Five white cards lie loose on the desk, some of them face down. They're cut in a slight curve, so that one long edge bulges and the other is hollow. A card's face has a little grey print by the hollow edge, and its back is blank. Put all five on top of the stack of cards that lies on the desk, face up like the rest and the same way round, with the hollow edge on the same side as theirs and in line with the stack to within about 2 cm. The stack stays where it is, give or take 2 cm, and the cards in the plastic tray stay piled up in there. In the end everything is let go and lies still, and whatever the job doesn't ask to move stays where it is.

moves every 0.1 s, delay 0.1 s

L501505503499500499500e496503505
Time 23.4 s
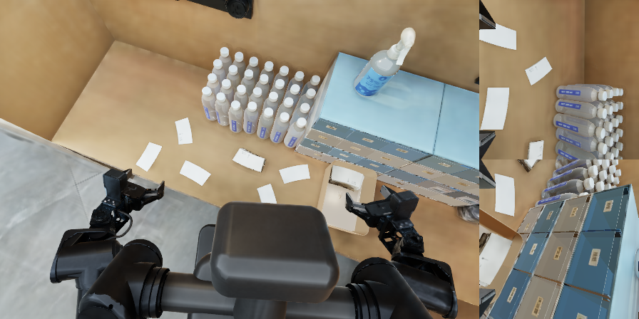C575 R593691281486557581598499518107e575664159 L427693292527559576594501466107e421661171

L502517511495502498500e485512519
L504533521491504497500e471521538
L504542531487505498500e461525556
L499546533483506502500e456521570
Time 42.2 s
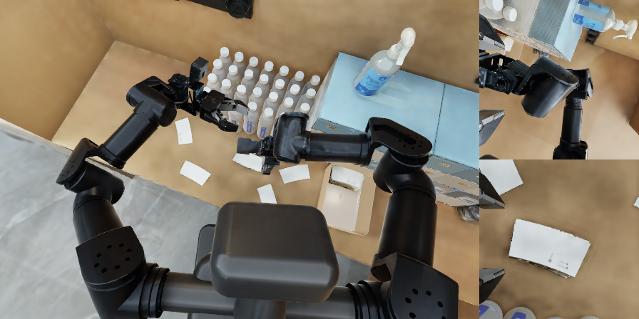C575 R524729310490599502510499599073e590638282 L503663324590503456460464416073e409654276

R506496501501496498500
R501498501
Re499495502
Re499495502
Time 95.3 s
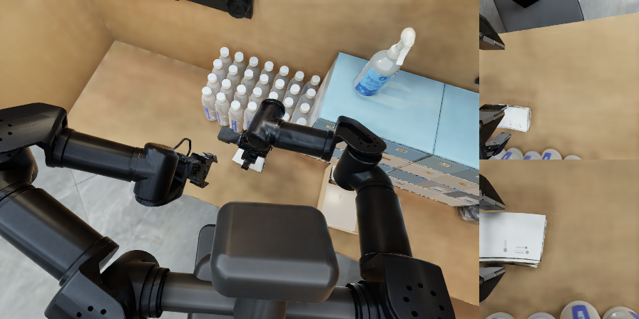C575 R509734315494600503541500591072e569644285 L473705296523596512538479590072e396604277

R502476510e503476509
R505467519e502464513
R508468525
R506475519
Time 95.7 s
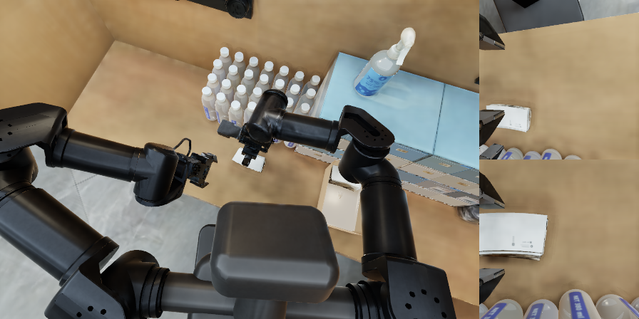C575 R509724320493600503540500592073e569637287 L473705296523596512538479590072e396604277

R504488509
R503496504e500491502
hold
R502500502
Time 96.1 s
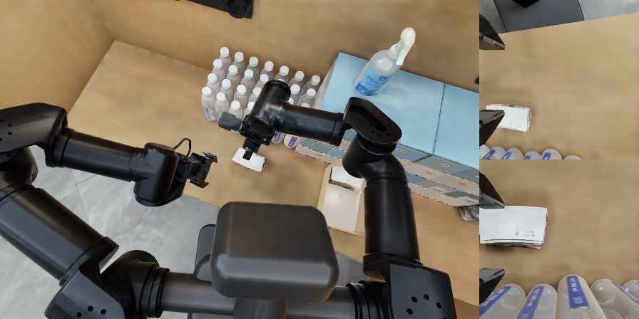C575 R510721322494600503540500591073e569633288 L473705296523596512538479590072e396604277

hold
hold
hold
hold
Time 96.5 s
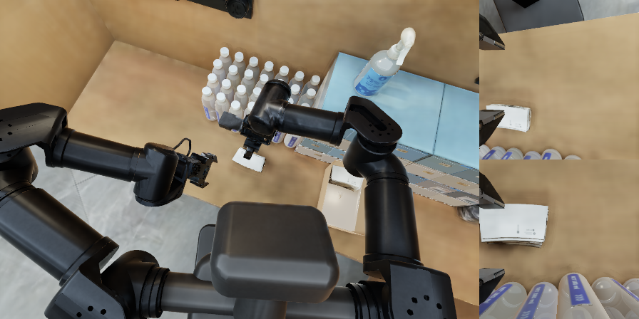C575 R510721322494600503540500591073e569632289 L473705296523596512538479590072e396604277

hold
hold
hold
hold
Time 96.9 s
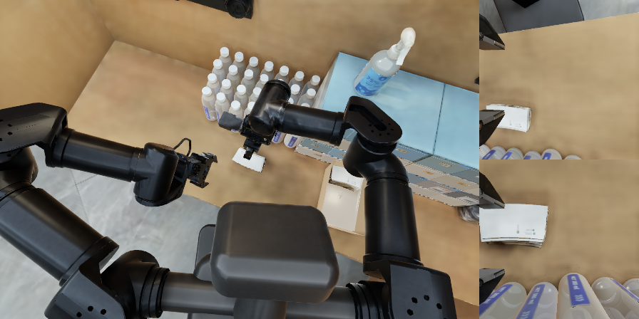C575 R510721322494600503540500591073e569632289 L473705296523596512538479590072e396604277

hold
hold
hold
hold
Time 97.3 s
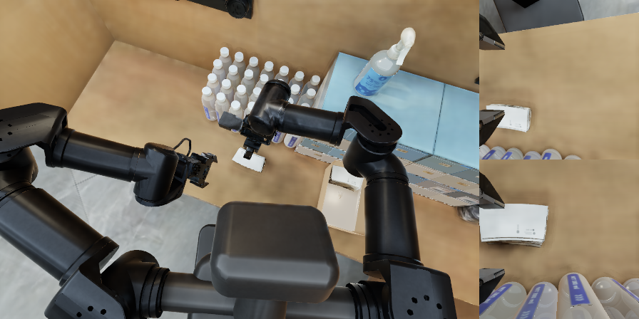C575 R510721322494600503540500591073e569632289 L473705296523596512538479590072e396604277

hold
hold
